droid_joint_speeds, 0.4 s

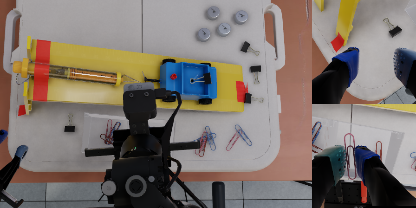R joints 6 1 -39 89 1 -34 -61, 240 -1 85, 35 3 -94, 8 -100 0, 9. L joints 19 -46 10 89 -27 -24 -1, 222 217 93, 61 -41 -68, -56 -83 0, 36. Camera 204 -35 638, 16 3 -99, 1 -100 -2

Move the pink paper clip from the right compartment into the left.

[0.18, -0.21, -0.21, -0.29, 0.03, 0.21, 0.07, 0.93, 0.00, 0.00, 0.00, 0.00, 0.00, 0.00, 0.00, 0.63]
